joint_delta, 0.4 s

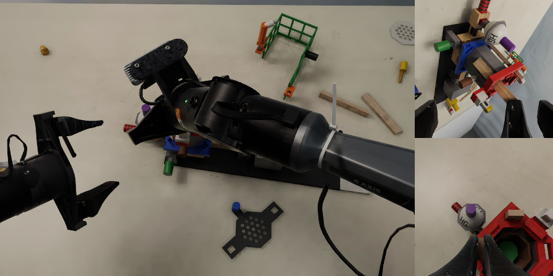R joints 57 103 -81 -23 37 36, 305 77 198, 52 36 -77, 57 -82 0, 7. L joints 2 51 -22 -67 42 -42, 224 174 190, 60 -56 -57, 77 19 61, 89. Camera -4 23 705, 44 -2 -90, -1 -100 1

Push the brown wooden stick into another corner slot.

R500508534470458533493 L500500500500500500501
